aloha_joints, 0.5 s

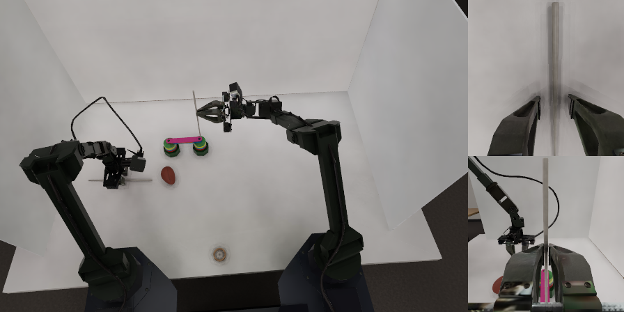R joints 15 44 -7 100 76 -127, 478 57 216, 2 100 1, 100 -2 -2, 4. L joints 11 27 27 -2 36 107, 360 362 12, 0 0 -100, -100 8 0, 32. Camera -146 -17 960, 51 -3 -86, -8 -100 -1
[0.197, 0.471, 0.467, -0.027, 0.632, 1.866, 0.47, 0.267, 0.765, -0.130, 1.745, 1.330, -2.216, 0.06]

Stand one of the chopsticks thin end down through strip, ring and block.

[0.197, 0.471, 0.467, -0.027, 0.632, 1.866, 0.47, 0.275, 0.792, -0.136, 1.752, 1.333, -2.242, 0.00]
